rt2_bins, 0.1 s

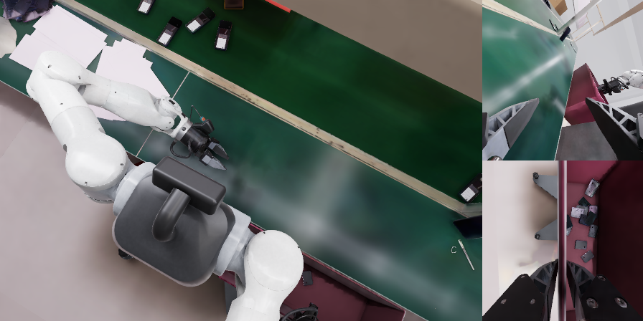R -125 -391 117, 1 15 -99, 100 0 1, 11. L 186 35 99, -12 -95 -29, -53 -19 83, 80. Camera 60 -103 1126, 15 9 -98, 49 -87 0

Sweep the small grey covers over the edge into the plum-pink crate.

0 130 123 146 128 130 129 255 128 128 128 128 128 128 0
